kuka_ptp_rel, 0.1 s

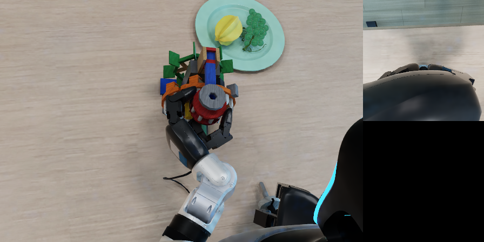R joints -44 -78 103 -26 -82 25 -28, 119 -117 42, 15 0 -99, -9 100 -1, 13, tips -32 76 131, -33 94 124, -59 42 53. L joints -17 -1 -31 -12 -10 8 70, 296 36 178, 79 -55 25, 58 82 -3, 62, tips 29 48 120, 30 118 123, 54 44 49. Camera 6 210 728, 41 -20 -89, -6 -98 19

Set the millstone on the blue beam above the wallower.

R: PTP_REL {A1 -3.41, A2 -4.42, A3 -1.28, A4 -5.28, A5 6.27, A6 -3.79, A7 0.72}
R: GRIP(0.0)
L: GRIP(18.0)
